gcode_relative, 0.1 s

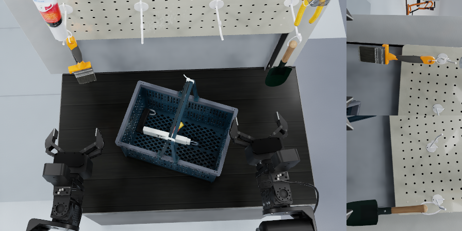R 492 -240 242, 100 9 1, 9 -100 -4, 101. L 496 204 226, 99 -10 -6, -10 -99 10, 101. Camera 147 -12 1186, 35 -2 -94, -7 -100 0

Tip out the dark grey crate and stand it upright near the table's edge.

T1 G91 G1 X3.9 Y-7.9 Z2.5 A0.0 B-0.7 C1.5 S86.5
T2 G91 G1 X-3.3 Y-5.8 Z-3.6 A1.1 B3.4 C-1.6 S87.7
